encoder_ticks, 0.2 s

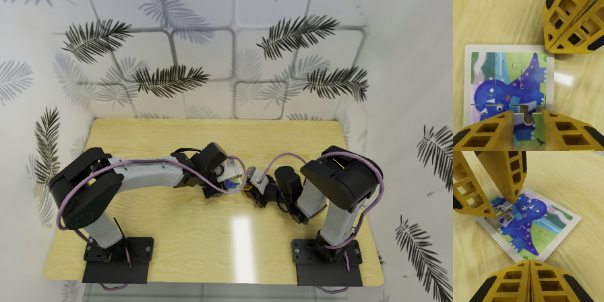R joints 36 106 8 66 -25 -15, 206 -71 16, 37 80 -47, 91 -42 0, 0. L joints -53 97 50 -17 6 13, 206 9 35, 17 -40 -90, -92 -39 0, 26. Camera -123 -16 866, 48 1 -88, 1 -100 0
2459,3250,2138,2800,1758,1882,0,1445,3156,2614,1853,2118,2196,26

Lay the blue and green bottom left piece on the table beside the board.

2457,3255,2128,2757,1767,1877,0,1444,3158,2615,1863,2117,2195,22
